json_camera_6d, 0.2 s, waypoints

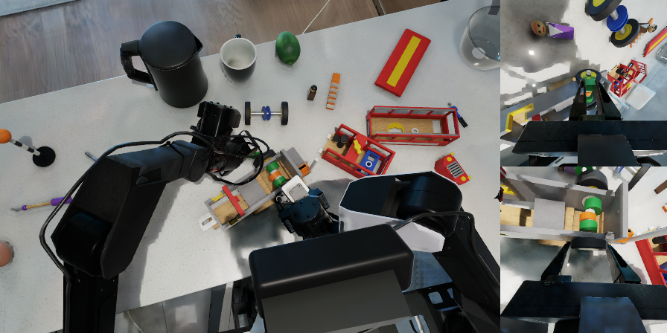R 94 67 777, -32 -42 85, 83 -56 3, 59. L 0 -31 767, 46 -7 89, 70 -58 -41, 15. Camera 816, 0 -27 -96
{"right": {"position": [0.094, 0.067, 0.777], "rotation": [-0.468, -0.710, -0.526, 0.826, -0.564, 0.026], "gripper": 0.059}, "left": {"position": [0.000, -0.031, 0.767], "rotation": [-0.546, -0.809, 0.216, 0.701, -0.583, -0.411], "gripper": 0.015}}

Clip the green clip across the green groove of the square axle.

{"right": {"position": [0.094, 0.067, 0.777], "rotation": [-0.468, -0.709, -0.528, 0.826, -0.563, 0.024], "gripper": 0.018}, "left": {"position": [0.008, -0.027, 0.769], "rotation": [-0.553, -0.807, 0.207, 0.715, -0.588, -0.379], "gripper": 0.000}}
